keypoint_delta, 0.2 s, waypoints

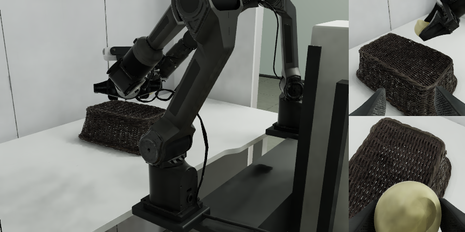R -96 313 1222, -68 73 4, 10 3 99, 56. L -119 257 981, -10 39 91, 99 -1 12, 48. Camera 470, 0 31 95, 100 0 0

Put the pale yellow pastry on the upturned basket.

R469501479505500495495499486 L499500500497500499506500500
